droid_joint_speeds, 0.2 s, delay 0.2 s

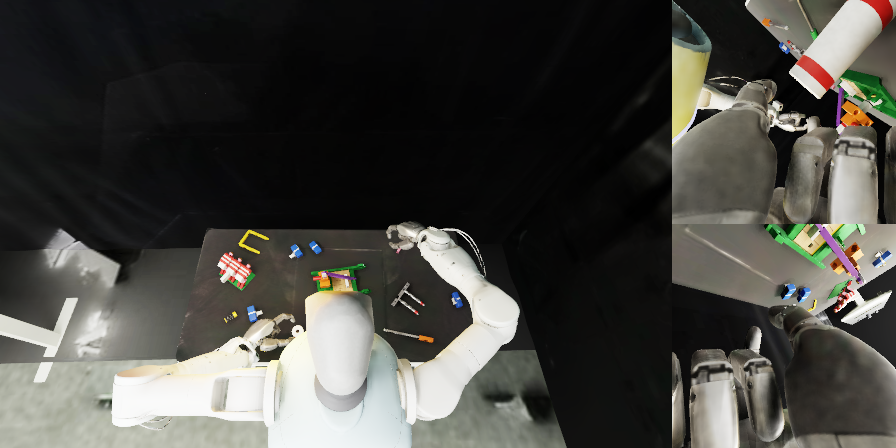R joints 97 -53 -21 74 -73 4 12, 573 -222 197, 6 53 -85, -100 -2 -8, 18, tips -35 -82 200, -31 -104 198, -18 -76 102, 2 -77 94, 20 -85 82. L joints 13 -87 20 120 -78 -39 24, 238 165 124, 4 -87 -50, 100 4 0, 54, tips -53 69 198, -52 132 199, -20 77 100, 0 79 94, 18 86 83. Camera -91 25 1366, 54 -2 -84, -2 -100 1

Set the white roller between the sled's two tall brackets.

[0.00, 0.00, 0.00, 0.00, 0.00, 0.00, 0.00, 0.79, 0.000, 0.000, 0.000, 0.000, 0.000, 0.000, 0.000, 0.000, 0.000, 0.000, 0.000, 0.000, 0.000, 0.000, 0.000, -0.02, 0.37, -0.05, -0.26, -0.22, -0.01, -0.10, 0.40, 0.000, 0.000, 0.000, 0.000, 0.000, 0.000, 0.000, 0.000, 0.000, 0.000, 0.000, 0.000, 0.000, 0.000, 0.000]
